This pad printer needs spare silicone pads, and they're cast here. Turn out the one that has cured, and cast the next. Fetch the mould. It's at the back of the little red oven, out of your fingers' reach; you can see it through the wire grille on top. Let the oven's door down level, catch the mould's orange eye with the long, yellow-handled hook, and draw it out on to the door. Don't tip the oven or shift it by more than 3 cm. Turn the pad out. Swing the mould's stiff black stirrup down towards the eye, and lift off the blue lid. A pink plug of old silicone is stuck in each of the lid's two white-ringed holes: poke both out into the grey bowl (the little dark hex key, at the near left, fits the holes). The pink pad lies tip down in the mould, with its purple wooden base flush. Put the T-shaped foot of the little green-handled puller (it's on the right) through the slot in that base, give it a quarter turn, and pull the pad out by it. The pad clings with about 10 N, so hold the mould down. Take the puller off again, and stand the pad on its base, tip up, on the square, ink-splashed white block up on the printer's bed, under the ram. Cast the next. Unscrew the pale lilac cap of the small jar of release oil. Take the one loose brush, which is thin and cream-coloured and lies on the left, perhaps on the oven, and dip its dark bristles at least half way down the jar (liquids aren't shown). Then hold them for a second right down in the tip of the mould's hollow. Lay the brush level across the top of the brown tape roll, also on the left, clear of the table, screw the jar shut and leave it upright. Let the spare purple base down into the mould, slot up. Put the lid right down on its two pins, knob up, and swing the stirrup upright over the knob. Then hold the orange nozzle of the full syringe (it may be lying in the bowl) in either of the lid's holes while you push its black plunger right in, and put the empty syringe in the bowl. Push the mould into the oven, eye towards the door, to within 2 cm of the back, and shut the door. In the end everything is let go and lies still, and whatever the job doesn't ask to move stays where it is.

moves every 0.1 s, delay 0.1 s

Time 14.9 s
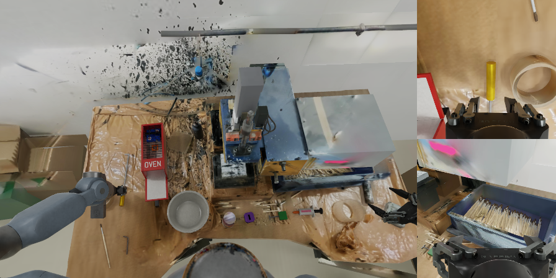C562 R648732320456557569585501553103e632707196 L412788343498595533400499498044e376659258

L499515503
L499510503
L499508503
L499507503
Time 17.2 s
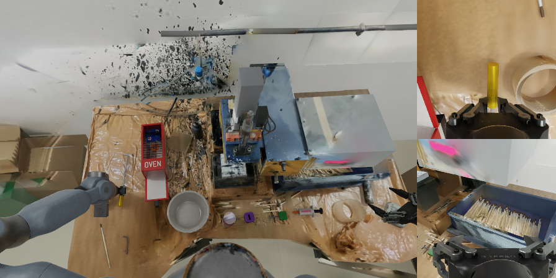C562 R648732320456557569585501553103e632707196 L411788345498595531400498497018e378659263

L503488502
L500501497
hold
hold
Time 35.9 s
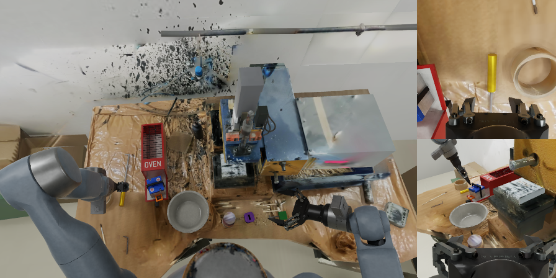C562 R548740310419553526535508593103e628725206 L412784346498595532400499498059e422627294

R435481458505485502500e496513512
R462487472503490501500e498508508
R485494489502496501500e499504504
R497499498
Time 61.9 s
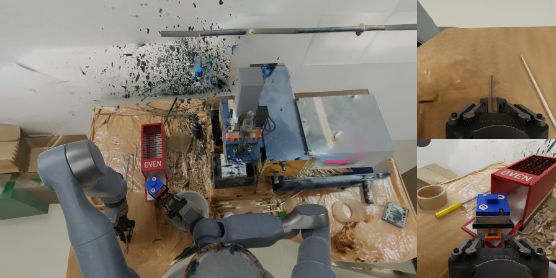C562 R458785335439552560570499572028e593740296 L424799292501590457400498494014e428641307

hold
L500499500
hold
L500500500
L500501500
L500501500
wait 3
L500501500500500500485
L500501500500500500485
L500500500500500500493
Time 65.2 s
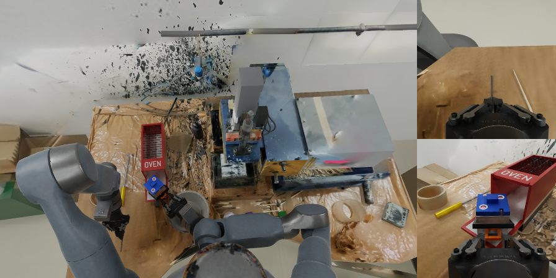C562 R458785334439552560570499572032e593740296 L424778292501590457400498494003e432623296

R500501500500501500540
R501502501500501500534
R501503500500500500521
R502503501500500500511
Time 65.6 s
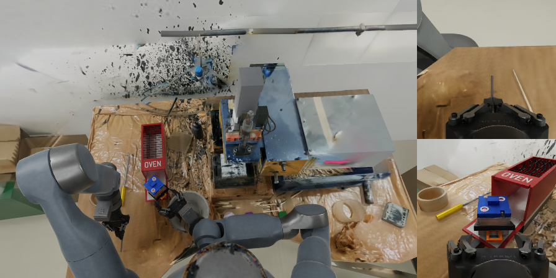C562 R457784334439551560570500571083e593740296 L424778292501590457400498494003e432623296

R502504501
R503504501
R503504500
R503504500
R493495509502500501500
R483485517504500504500
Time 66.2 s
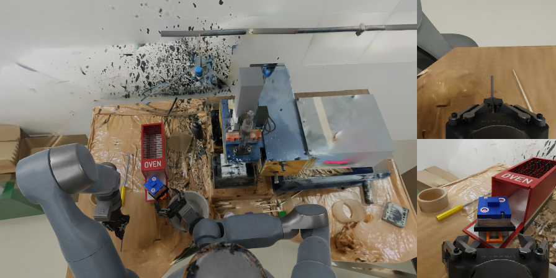C562 R457784335438550561570499572086e592740297 L424778292501590457400498494003e432623296

R477478523505500506500
R478478524506500506500
R488488515504500503500
R498498505
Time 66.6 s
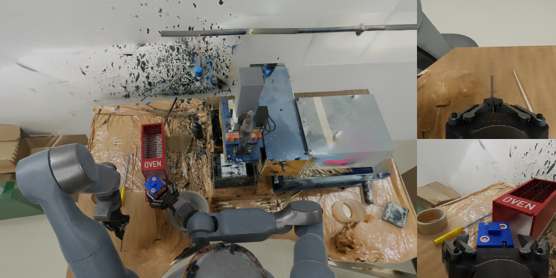C562 R449775343434540564570500572086e588740300 L424778292501590457400498494004e432623296

R501502501
R500502501
R501502501
R501502501
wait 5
R500501500500500500460
R500501500500500500460
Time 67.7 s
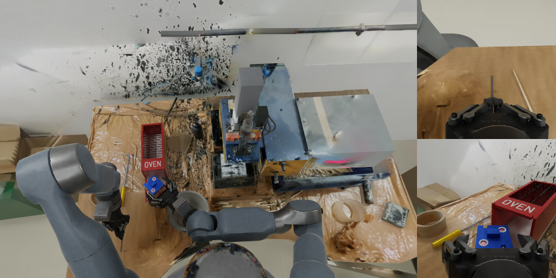C562 R449775343434540564570499572075e587740300 L424778292501590457400498494004e432623296

R500500500500500500460
R500500500500500500460
R500500500500500500460
R500500499500500500460
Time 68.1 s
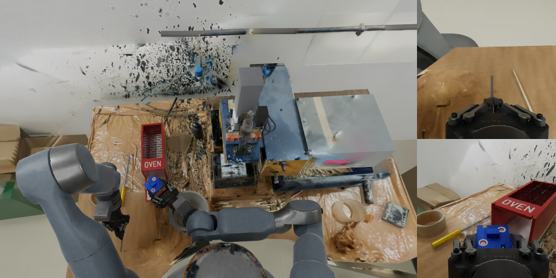C562 R449776344434540564570499572060e587740300 L424778292501590457400498494004e432623296

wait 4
R500498500
R500496500
R500491500
R500487500
R499474501
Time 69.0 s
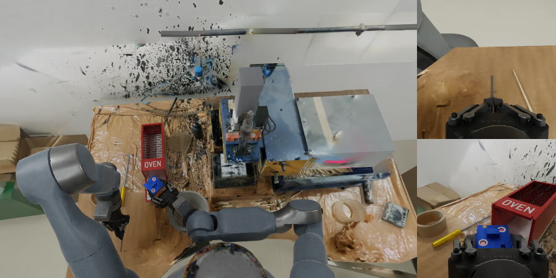C562 R449774343435541564570499572060e587739301 L424778292501590457400498494004e432623296

R499464501
R499471502
R499488500
hold
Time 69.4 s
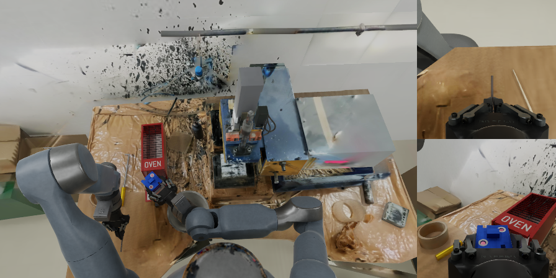C562 R449765343434540564570499572060e588738302 L424778292501590457400498494004e432623296

hold
Re501502498
R501498499499499502490e506506492
R503496498498497505490e514512482
R508497497498496507490e521516473
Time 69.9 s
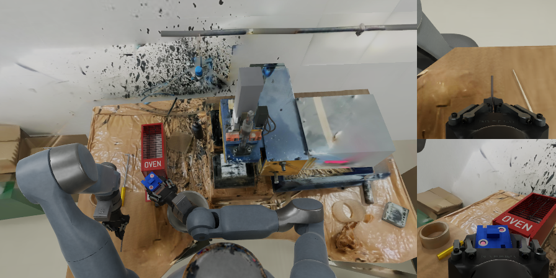C562 R449764343431539562568502574060e591740297 L424778292501590457400498494004e432623296

R513499496498496508490e526518466
R518501494498495507490e529518459
R524503492500494506490e532515454
R530508489501494504490e534511450
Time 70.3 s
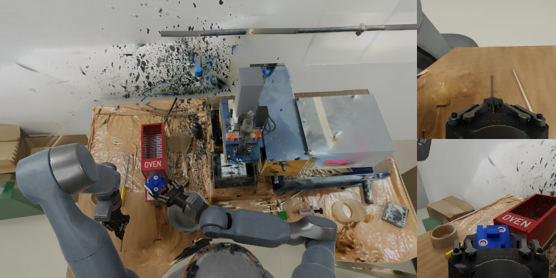C562 R456764340423532555560509579060e601746282 L424778292501590457400498494004e432623296

R535514484501493501490e533506449
R537518480501492498490e533501449
R538522477502491496490e530496452
R537523473502491495490e528492457
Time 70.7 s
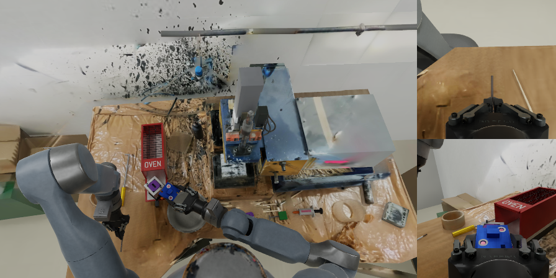C562 R470772331417532545549505587060e614747262 L424778292501590457400498494004e432623296

R535523473501491494490e524490463
R529520475500492494490e519490470
R523515482500494495490e514491479
R514509488500497497490e508494487
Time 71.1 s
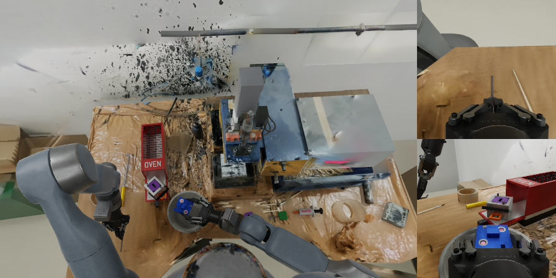C562 R482781320415540535538500592060e621744250 L424778292501590457400498494004e432623296

R506503496e503498494
hold
R500498501
R499497501
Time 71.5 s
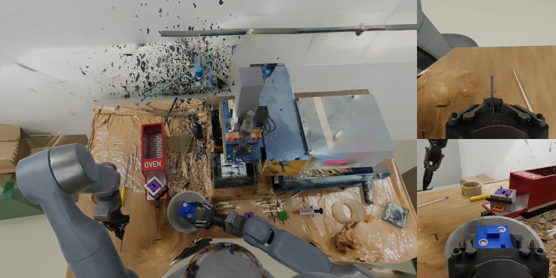C562 R484782319416541535538500592060e623743247 L424778292501590457400498494004e432623296

R499498500
hold
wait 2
L500500500501521490497
L500500500501541480497
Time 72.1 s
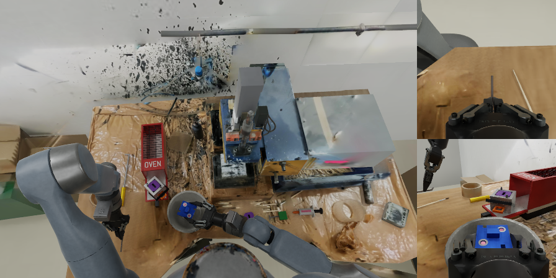C562 R483781319415540535538500592060e623743247 L423778291499590457400502507004e428624294

L505500503502547474497
L504500505503551473497e489501494
L503499505503555471497e508497503
L499497498501557473497e506497502
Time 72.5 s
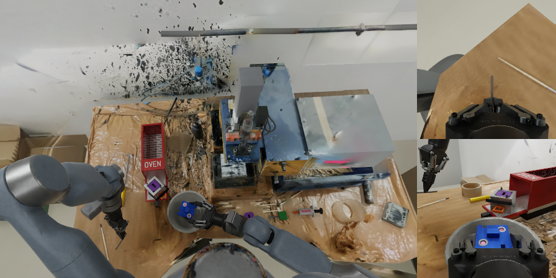C562 R483781319415540535538500592060e623743247 L426778292502591459432532566004e417626290

L499498496501554474498
L501499498501549476498
L502499501502546476498
L502499502502546476498
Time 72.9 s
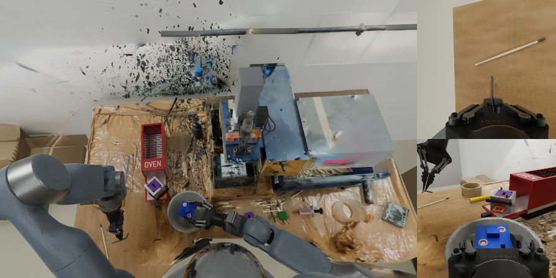C562 R483781319415540535538500592060e623743247 L426777289503590457514543589003e416625288

L514491507504525480498
L528483514505503483498
L529480518504497483498
L529481518504498483498
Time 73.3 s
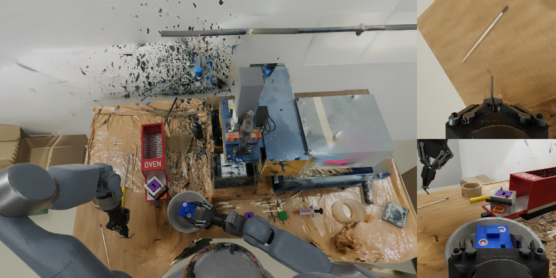C562 R483781319415540535538500592060e623743247 L435771291519589458542531585003e409626282

L528483520505498484498
L529483519504497483498
L529486519503497483498e468521480
L529488520504497484498e464528481
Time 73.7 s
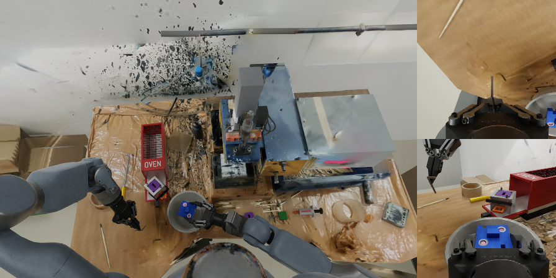C562 R483781319415540535538500592060e623743247 L447764297542583462546517587003e401629277

L532491519503495483498
L533493518501495483498
L518498511500497490498e480527494
L518498511499496491498e478531492
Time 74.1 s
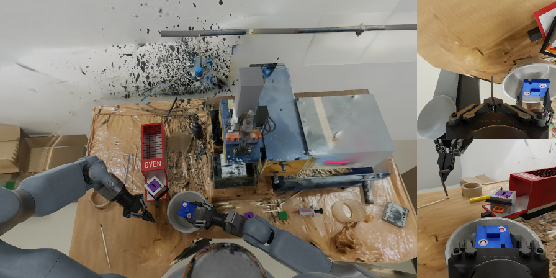C562 R483781319415540535538500592060e623743247 L458761302560572466544506590003e391640274

L529496515499493487498
L521498511499495491498
L521501510499494492498e489525499
L530501514498491489498e486532498
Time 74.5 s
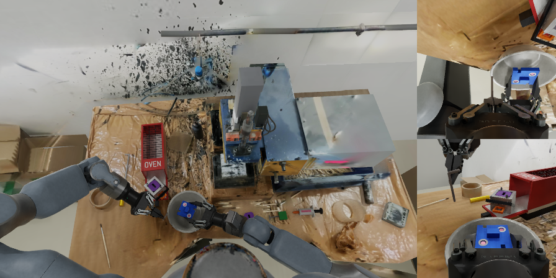C562 R483781319415540535538500592060e623743247 L468759307572562469537502593003e386649274

L522501509498493491498
L518503508500493494498
L521504510500491494498
L520504505499492494498e490523493
